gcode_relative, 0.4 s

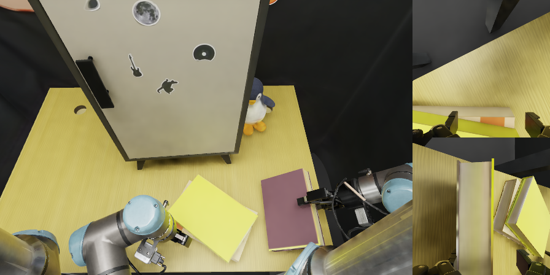R 335 -308 121, 0 69 -72, 0 72 69, 77. L 251 115 104, 9 -4 -100, 44 90 0, 87. Camera 83 -2 918, 53 1 -84, 1 -100 -1

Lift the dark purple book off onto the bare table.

T1 G91 G1 X0.1 Y-9.1 Z-19.5 A0.4 B0.0 C0.0 S87.6
T2 G91 G1 X0.0 Y0.0 Z0.0 A0.0 B0.0 C0.0 S87.6
